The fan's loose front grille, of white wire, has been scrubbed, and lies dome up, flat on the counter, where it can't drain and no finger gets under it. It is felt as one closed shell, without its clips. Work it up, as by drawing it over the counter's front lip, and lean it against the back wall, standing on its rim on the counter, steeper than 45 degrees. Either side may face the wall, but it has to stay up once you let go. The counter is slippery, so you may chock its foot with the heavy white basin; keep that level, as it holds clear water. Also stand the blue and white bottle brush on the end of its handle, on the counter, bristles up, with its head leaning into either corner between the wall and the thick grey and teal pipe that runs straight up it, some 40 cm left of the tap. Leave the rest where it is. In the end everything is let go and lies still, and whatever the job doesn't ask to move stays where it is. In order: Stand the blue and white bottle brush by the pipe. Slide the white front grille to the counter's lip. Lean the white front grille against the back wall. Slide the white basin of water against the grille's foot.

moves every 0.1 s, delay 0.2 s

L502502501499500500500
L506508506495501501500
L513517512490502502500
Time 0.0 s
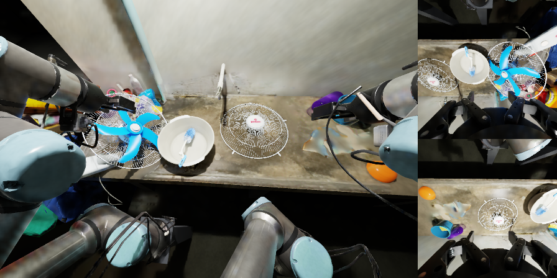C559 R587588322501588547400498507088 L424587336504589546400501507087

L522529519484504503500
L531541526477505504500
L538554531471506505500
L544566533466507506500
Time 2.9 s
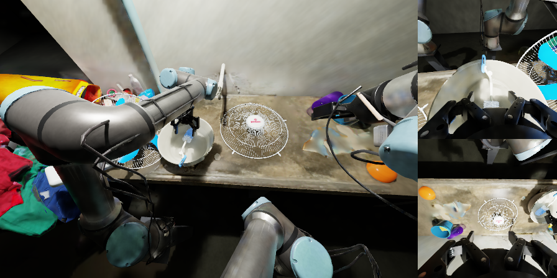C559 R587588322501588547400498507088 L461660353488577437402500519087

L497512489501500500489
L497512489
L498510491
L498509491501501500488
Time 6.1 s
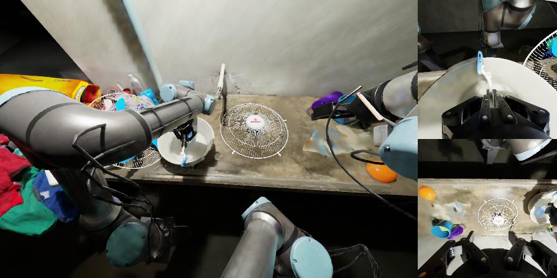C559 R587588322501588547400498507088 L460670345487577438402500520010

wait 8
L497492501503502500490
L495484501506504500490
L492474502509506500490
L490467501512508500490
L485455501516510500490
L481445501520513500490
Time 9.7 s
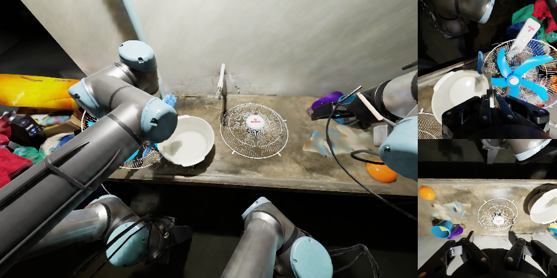C559 R587588322501588547400498507088 L438618345474596511414471543010

L517507576517492499490
L518509591520490498490
L518512603523488498490
L517514613526486498490
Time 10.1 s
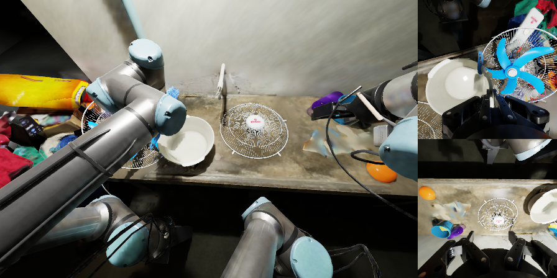C559 R587588322501588547400498507088 L442620359474594520412468536010

L515517620528484497490
L512520624530482497490
L507523624532481496490
L502526622533480495490
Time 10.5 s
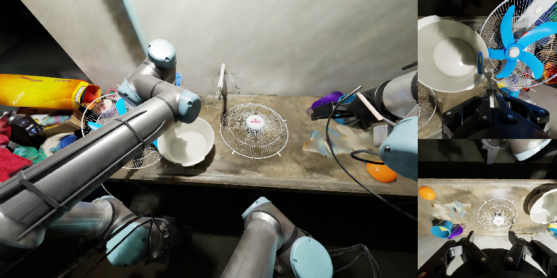C559 R587588322501588547400498507088 L446623386472589537409464518010

L496529617533480495490
L490531610533479494490
L484534601533479494490
L479536591532479494490
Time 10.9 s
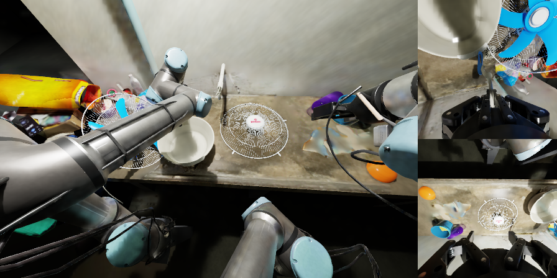C559 R587588322501588547400498507088 L447629415468577555406466493010

L475537579531480494490
L472538567529480493490
L470538555528482493490
L469537545525483494490
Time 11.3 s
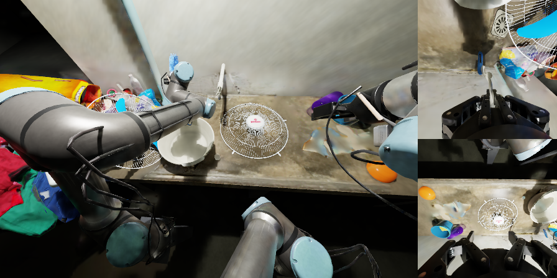C559 R587588322501588547400498507088 L442638436461563567408475469010

L470534535522485494490
L473531526519487495490
L477525519515490496490
L483519512511492497490
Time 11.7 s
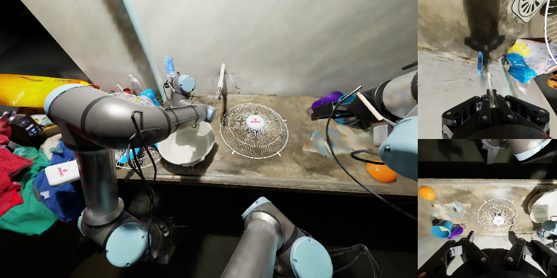C559 R587588322501588547400498507088 L434647447453549573413489452010

L488513508507495498490
L493508505504497499490
L496505503
L497503502
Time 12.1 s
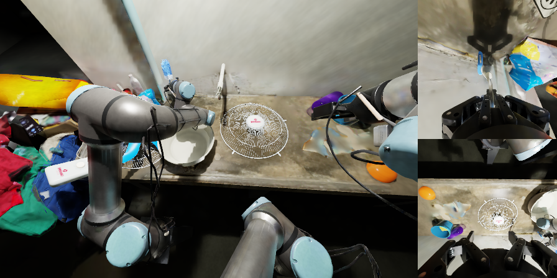C559 R587588322501588547400498507088 L431650449451545574415494447010

L498502501
hold
hold
hold
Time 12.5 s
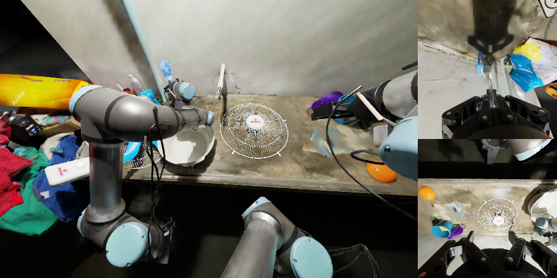C559 R587588322501588547400498507088 L431651450450545575415495447010

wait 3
L500500501
L499500501
L499501502
L498502502
L498502502
L498502502
L498502502
L498502502
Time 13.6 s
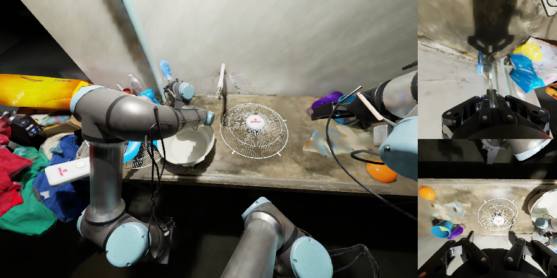C559 R587588322501588547400498507088 L430651450450545574416495447010

L498502503
L498502503
L498502503499501501490
L498502503
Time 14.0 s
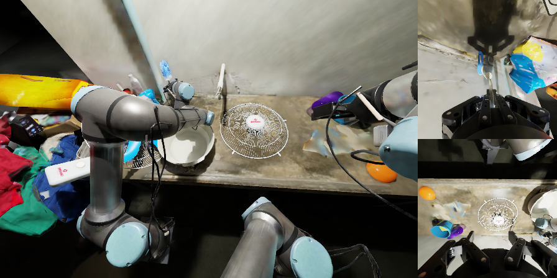C559 R587588322501588547400498507088 L430652451450545574416495447010

L498502503
L499502502
L499502502
L498502502
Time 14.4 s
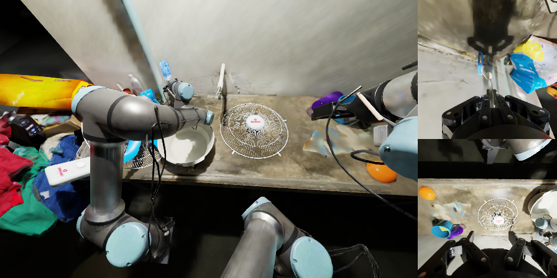C559 R587588322501588547400498507088 L429652452450545574415494447010

L498502502
L498502502
L498502503
L498502503
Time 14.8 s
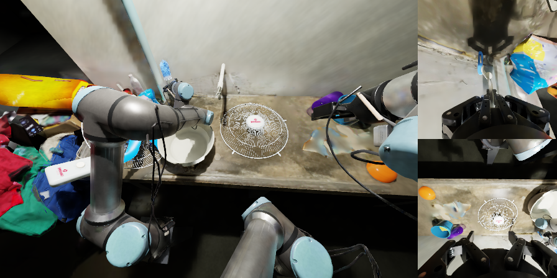C559 R587588322501588547400498507088 L429653452450545574415494447010

L498502502
L498502502
L498502502
L498502502
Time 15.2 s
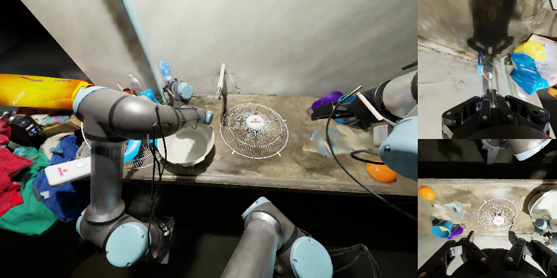C559 R587588322501588547400498507088 L428653453450545574415494447010

L498502503
L498502503
L498502503499501501490
L498502502
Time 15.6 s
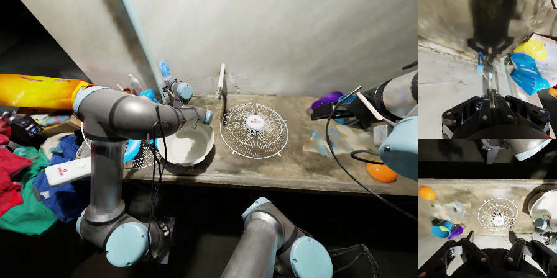C559 R587588322501588547400498507088 L428654453450545574415494447010

L498502502
L498502502
L498502502
L498502503
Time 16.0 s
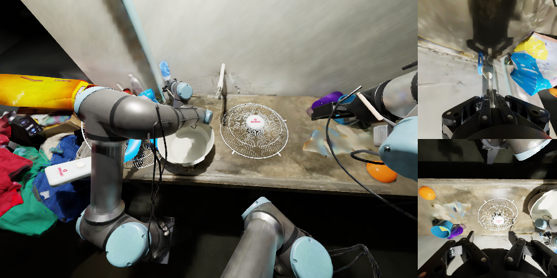C559 R587588322501588547400498507088 L427654454451545574415493448010

L498502503
L498502503
L498502502
L499502502
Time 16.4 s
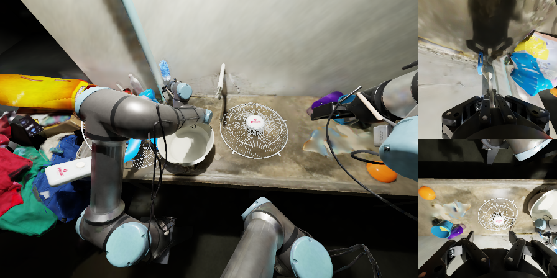C559 R587588322501588547400498507088 L426655454451545574415493448010

L499503501
L500504500
L500504500
L500504500
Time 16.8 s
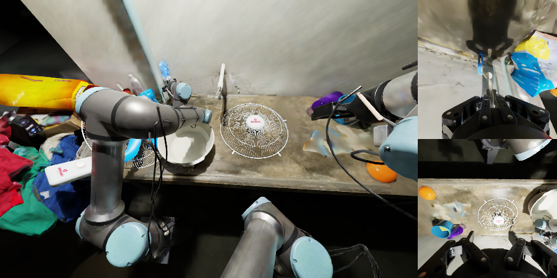C559 R587588322501588547400498507088 L426655455451545574415493448010

L500504500
L500503500
L500504500
L500500500
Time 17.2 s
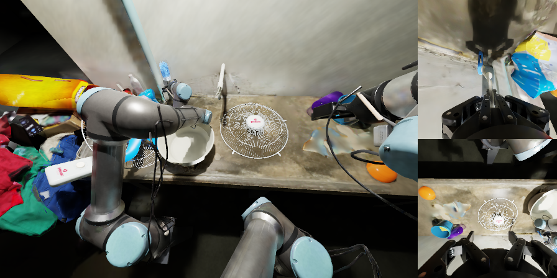C559 R587588322501588547400498507088 L426656455451545574415493448010

hold
L500499500
hold
L500499500500500500515
L500499500500500500515
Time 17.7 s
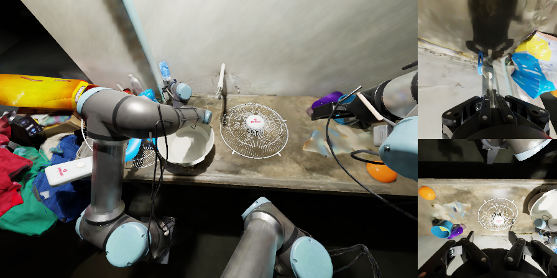C559 R587588322501588547400498507088 L426656455451545575415493448010

L500499499500500500515
L500499499500500500515
L500499499500500500507
hold
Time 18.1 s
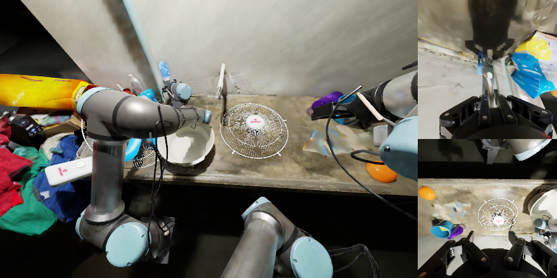C559 R587588322501588547400498507088 L426656455451545574415493448025

hold
hold
hold
hold
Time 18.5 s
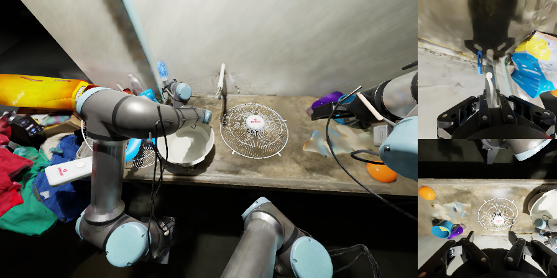C559 R587588322501588547400498507088 L426655455450545574415493448025

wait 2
L503497496
L506493492
L510489487
L512486483
L518477475500500500505
L522470468500500500505
L528459459500500500524
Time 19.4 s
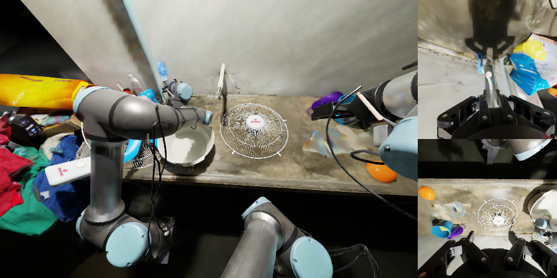C559 R587588322501588547400498507088 L428653451450545574415493448025

L532450452500500500524
L536444447500500500539
L537440444500500500537
L529453457500500500540
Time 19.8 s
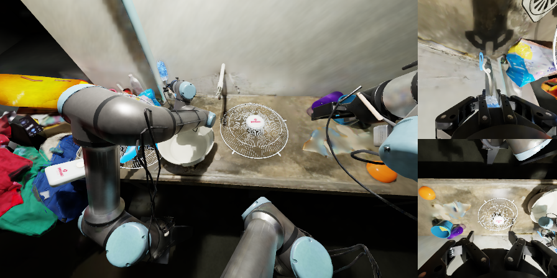C559 R587588322501588547400498507088 L435643442450545574415493448044

L529452456500500500538
L530450454500500500524
L524461464500500500519
L517472474500500500506
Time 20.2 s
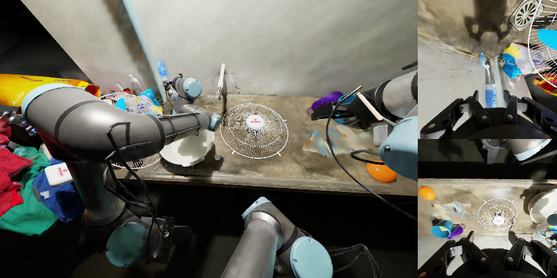C559 R587588322501588547400498507088 L443629429450545574415493447084

L510484485
L505492492
L503496496
L501499498
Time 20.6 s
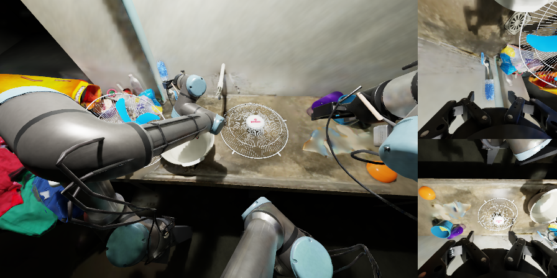C559 R587588322501588547400498507088 L447623424450545574415493447087

hold
hold
L499502502
L499501502
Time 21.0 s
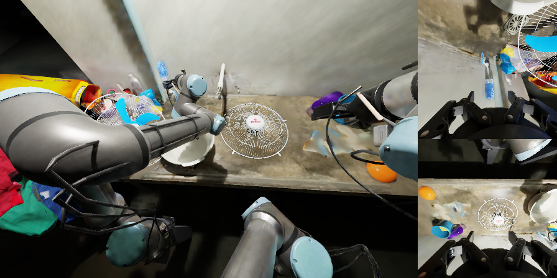C559 R587588322501588547400498507088 L447623423450545574415493448087

L499501502
L499502502
hold
hold
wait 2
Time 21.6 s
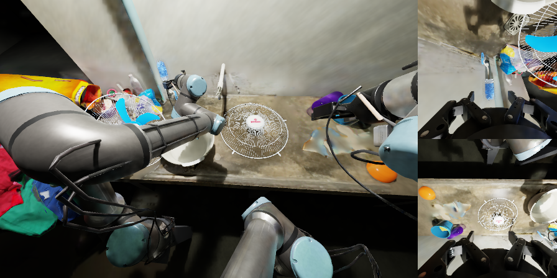C559 R587588322501588547400498507088 L447623424450545574415493447087

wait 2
R501500502
R503500510499498500500
R506500521498495500500
R509501536497492500500
R511505553497488500500
R511511571496485499500
R507520589495482499500
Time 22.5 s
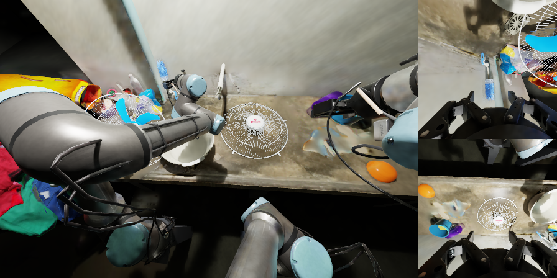C559 R588588328499589545400498503088 L447623424450545574415493447087

R501531606494479499500
R491545621493477498500
R489539597495482498500
R478552605494481498500
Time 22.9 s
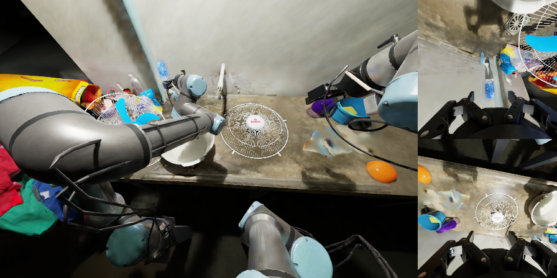C559 R590593349493591541401498487088 L447623424450545574415493447087

R464566611494479498500
R468556589495483498500
R454572597495481498500
R439587601495480497500
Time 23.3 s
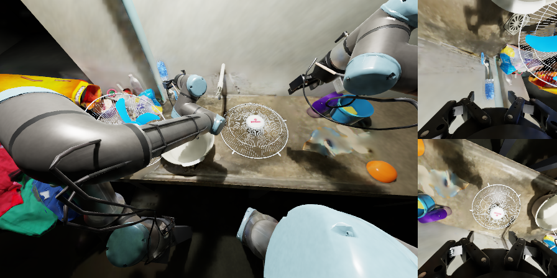C559 R583607377488593534405499470088 L447623424450545574415493447087

R448573580496484498500
R433589584496482497500
R448567559497487498500
R435583563496485497500
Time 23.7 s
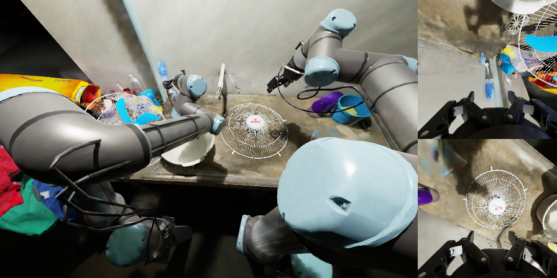C559 R572624396485595529409499458088 L447623424450545574415493447087

R422596562496484497500
R435579549497487497500
R426589547497486497500
R424590540497486497500
